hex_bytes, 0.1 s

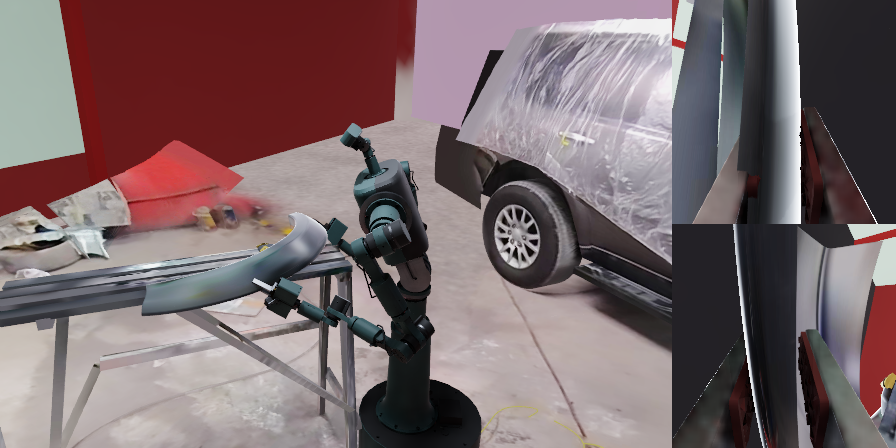R -97 771 2125, -71 -67 -20, -56 72 -41, 15. L -265 759 1504, -89 -44 14, 34 -82 -45, 10. Base. Head -4 55. Camera 1706, 0 34 94, 100 0 0

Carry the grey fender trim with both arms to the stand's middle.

800800800800800800FFF800800800800800800FFF800800800800800
